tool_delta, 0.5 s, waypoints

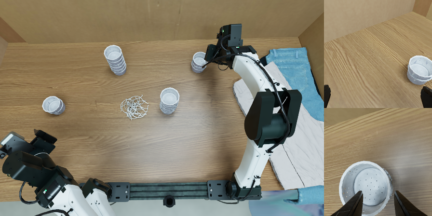R 227 675 494, -14 80 58, 97 24 -10, 31. L -450 605 90, -75 39 54, 59 0 81, 91. Camera 801, 1 94 33, 100 -1 0

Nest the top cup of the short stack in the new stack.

R486512545500500500501 L500500500500500500501
